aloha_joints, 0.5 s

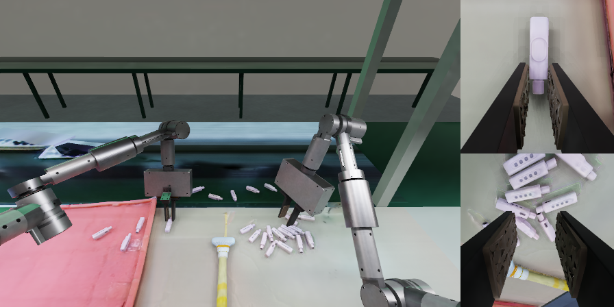R joints 144 -115 -61 -84 1 131 73, 515 -165 97, -13 23 -97, -87 -49 1, 27. L joints 18 92 -52 -40 -72 107 137, 582 208 21, -43 0 -90, 0 100 0, 13. Torso joints 85. Base. Camera 78 1 615, 83 0 -55, 1 -100 0
[0.320, 1.608, -0.905, -0.696, -1.259, 1.875, 2.395, 0.17, 2.517, -1.999, -1.061, -1.460, 0.016, 2.287, 1.271, 0.35, 0.085, 0.000, 0.000, 0.000]

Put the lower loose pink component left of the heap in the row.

[0.320, 1.608, -0.907, -0.707, -1.259, 1.877, 2.390, 0.36, 2.517, -1.999, -1.061, -1.460, 0.016, 2.287, 1.271, 0.35, 0.085, 0.000, 0.000, 0.000]
